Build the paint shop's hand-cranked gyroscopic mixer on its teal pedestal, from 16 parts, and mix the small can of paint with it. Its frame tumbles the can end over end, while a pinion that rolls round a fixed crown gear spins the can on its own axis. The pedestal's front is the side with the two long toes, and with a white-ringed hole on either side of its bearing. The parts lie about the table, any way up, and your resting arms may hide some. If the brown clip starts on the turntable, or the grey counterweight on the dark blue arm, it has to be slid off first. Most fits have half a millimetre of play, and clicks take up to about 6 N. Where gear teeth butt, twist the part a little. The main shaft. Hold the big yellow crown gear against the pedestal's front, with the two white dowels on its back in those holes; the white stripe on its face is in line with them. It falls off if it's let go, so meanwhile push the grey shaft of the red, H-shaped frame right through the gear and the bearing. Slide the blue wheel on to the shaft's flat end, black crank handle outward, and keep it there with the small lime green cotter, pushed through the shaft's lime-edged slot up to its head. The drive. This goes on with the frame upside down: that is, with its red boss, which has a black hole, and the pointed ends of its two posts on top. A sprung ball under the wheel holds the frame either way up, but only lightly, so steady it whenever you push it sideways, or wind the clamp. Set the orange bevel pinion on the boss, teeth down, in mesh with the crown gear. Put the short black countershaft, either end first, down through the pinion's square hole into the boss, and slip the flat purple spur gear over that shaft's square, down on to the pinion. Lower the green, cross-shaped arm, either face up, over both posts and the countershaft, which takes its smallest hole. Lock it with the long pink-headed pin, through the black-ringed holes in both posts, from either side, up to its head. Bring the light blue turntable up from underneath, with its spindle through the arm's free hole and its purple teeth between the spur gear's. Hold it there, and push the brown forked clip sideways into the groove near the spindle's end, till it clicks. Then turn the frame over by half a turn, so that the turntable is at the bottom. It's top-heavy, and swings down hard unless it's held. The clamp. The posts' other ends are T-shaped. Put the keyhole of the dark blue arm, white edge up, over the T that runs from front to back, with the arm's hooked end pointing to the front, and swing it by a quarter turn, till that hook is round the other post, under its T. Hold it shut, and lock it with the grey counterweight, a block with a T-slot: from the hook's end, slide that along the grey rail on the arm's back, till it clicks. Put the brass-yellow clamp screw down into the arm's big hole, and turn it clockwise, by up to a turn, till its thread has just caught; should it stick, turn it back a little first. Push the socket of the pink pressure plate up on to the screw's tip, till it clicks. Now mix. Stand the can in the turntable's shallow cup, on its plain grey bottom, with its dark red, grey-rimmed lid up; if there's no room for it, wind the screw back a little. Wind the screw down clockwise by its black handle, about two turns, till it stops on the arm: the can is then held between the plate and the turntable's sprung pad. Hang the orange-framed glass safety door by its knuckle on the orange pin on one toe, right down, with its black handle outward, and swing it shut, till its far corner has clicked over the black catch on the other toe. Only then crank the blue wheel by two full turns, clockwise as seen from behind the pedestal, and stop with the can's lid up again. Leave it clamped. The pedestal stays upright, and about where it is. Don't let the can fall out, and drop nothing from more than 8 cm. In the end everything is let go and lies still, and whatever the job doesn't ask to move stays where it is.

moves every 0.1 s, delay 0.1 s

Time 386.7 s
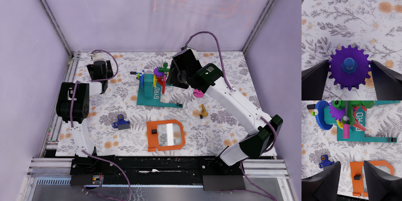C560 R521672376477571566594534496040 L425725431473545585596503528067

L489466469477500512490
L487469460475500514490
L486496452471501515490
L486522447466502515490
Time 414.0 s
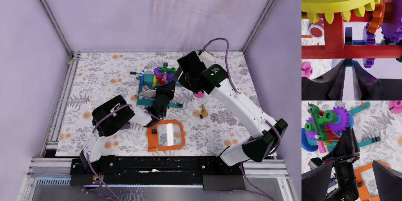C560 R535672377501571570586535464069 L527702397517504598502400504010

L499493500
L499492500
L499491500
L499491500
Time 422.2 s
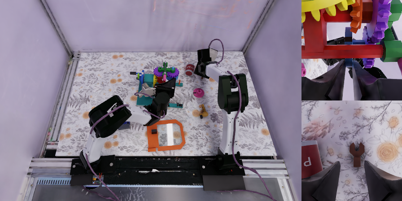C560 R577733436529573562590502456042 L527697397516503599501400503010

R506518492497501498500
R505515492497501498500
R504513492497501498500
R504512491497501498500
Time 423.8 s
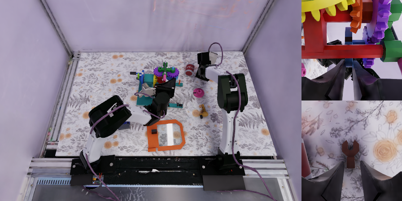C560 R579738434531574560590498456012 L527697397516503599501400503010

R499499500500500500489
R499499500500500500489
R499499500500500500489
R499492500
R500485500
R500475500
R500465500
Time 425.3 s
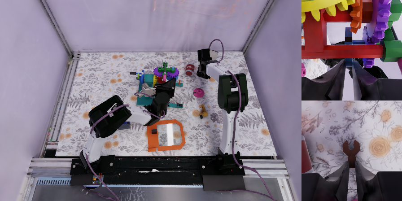C560 R579734433532576556589495456012 L527697397516503599501400503010

R498472505505500501490
R499479505504500501490
R500491502
R500504498
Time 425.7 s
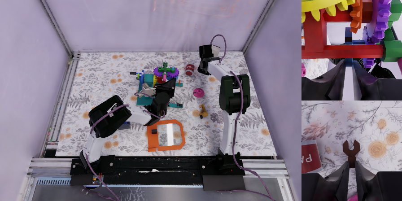C560 R579724435531573561590499455012 L527697397516503599501400503010

R499511496
R499511497
R500510498
R500509498
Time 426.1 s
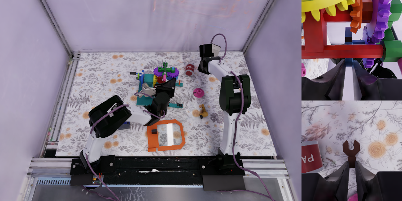C560 R579725435531573561590499455012 L527697397516503599501400503010

R500509498
R499509498
R500509498
R500509498
R500509498
R499508498
R499508498
R499506499
R500502500
hold
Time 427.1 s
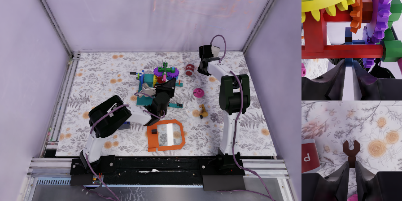C560 R579727434532574559589498455012 L527697397516503599501400503010

R499498501
R499498501
R499498501
R500498501
R500498501
R500498501
R499498501
R500498501
hold
R500498501
hold
R500498501
hold
R500498501
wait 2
R495491501500496501490
R491483501500492501490
R482466501500484501490
R475448500500477501490
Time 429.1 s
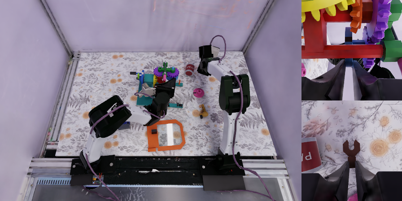C560 R578727434529575559591499458012 L527697397516503599501400503010

R471430499501472501490
R467417497503469501490
R474431495504476501490
R474436488503475500490
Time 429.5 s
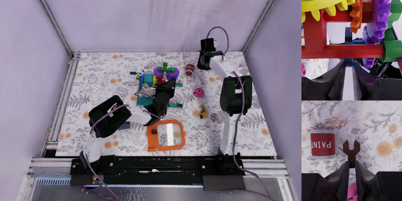C560 R572714435514576564597501477012 L527697397516503599501400503010

R474442483502473499490
R472438479502470499490
R469427477505468499490
R468420472507467499490
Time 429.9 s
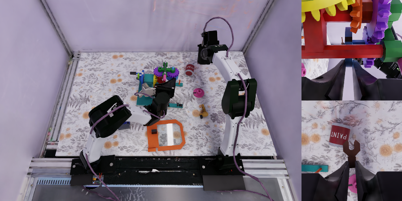C560 R566700432497575566600502502012 L527697397516503599501400503010

R475436477506475499490
R476440474506474499490
R476451471505473499490
R474455466504470499490
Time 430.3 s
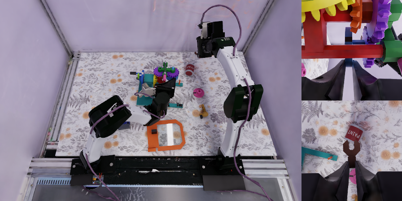C560 R560684428483571568597501524012 L527697397516503599501400503010

R471464464504468499490
R469471465503467499490
R468481465503466500490
R468489466501465500490
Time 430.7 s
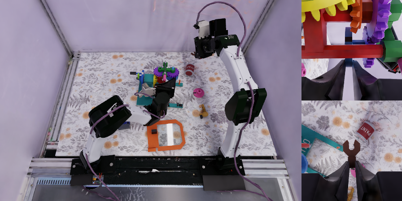C560 R553678420466571561588501548012 L527697397516503599501400503010

R468492465502465501490
R469493462502465502490
R468493461503465503490
R468492459503466505490
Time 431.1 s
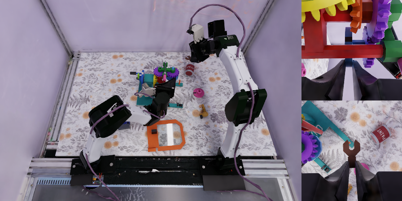C560 R546679414450571549571501570012 L527697397516503599501400503010

R475491467503473504490
R476490468503475505490
R479489470503477506490
R479490470503478506490
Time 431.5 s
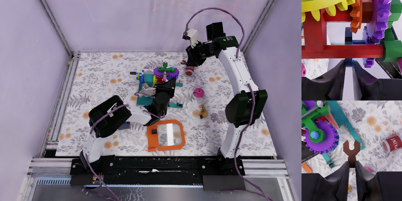C560 R541680408439569539555502583012 L527697397516503599501400503010

R482490472502482506490
R483491475502484505490
R485493477502486505490
R486495477502487505490
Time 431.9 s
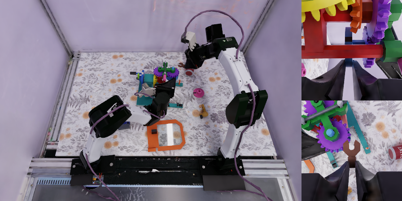C560 R538680405433567533545502589012 L527697397516503599501400503010

R486496478501487505490
R488495482502489505490
R489495485503491505490
R490495486502493504490
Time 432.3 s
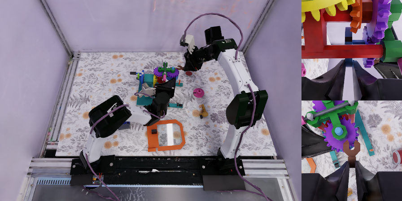C560 R537682402430566528540503592012 L527697397516503599501400503010

R491492488503494504490
R491486492504495504490
R491486491504495504490
R491486491503495504490
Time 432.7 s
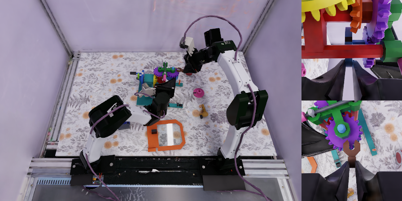C560 R537683401430566528540504592012 L527697397516503599501400503010

R491487491503495504490
R492488491503495503490
R494492494502496502490
R496497496500497502490
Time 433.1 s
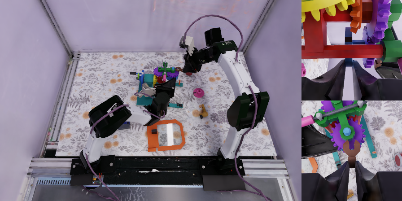C560 R535680400428563527536501593012 L527697397516503599501400503010

R498502498
R501504500
R502504501
R503504501
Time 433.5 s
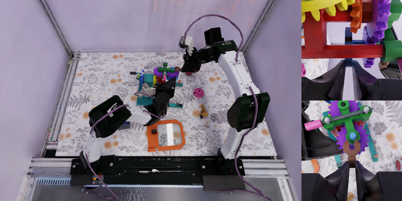C560 R534679399426562526534501594012 L527697397516503599501400503010

R503504501
R503504501
R502504501
R502504502
R501503502
R501503502
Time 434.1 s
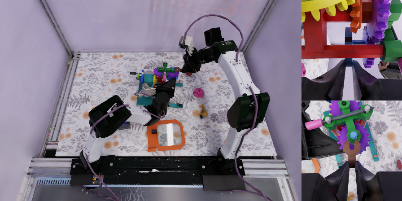C560 R534679398426562525534502594012 L527697397516503599501400503010

R501503502
R501502503
R501501502
hold
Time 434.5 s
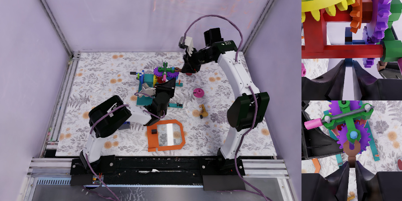C560 R534680399426563525534503594012 L527697397516503599501400503010

R500498501
R501498501
R501498501
R501499501
R501499501500500499490
hold
R502499502500500498490
R502501501
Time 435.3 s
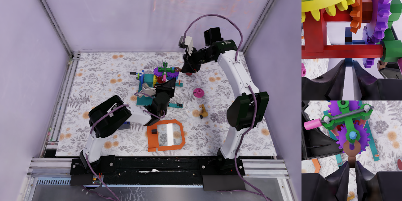C560 R534679399426563525534503594012 L527697397516503599501400503010

R502502501499500497490
R502503501
R501502500
R502503500
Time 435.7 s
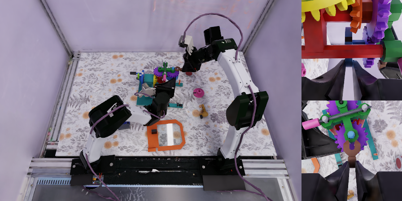C560 R535679399427564525535503594012 L527697397516503599501400503010

R501502500
hold
hold
hold
